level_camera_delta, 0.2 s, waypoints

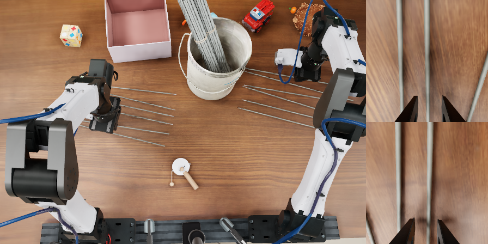R 373 880 432, 0 100 -3, 20 3 98, 21. L -205 876 277, 0 100 -1, 16 1 99, 21. Camera 894, 1 95 31, 100 -1 0

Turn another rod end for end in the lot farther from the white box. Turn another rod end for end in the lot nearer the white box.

R499505498500500500501 L501510496498500500501
